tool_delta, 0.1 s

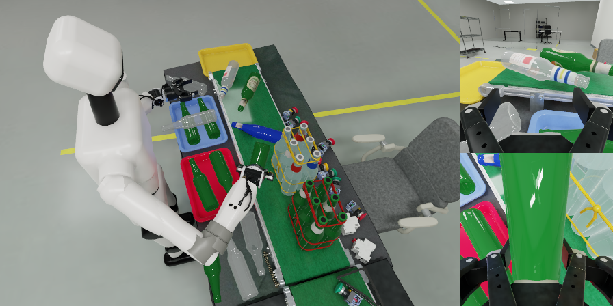R 108 1026 587, 13 80 59, 96 4 -27, 64. L -174 1085 1117, 91 4 42, 42 -1 -91, 88. Camera 1215, 0 84 55, 100 0 0

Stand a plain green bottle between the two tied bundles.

R496498482512523529459
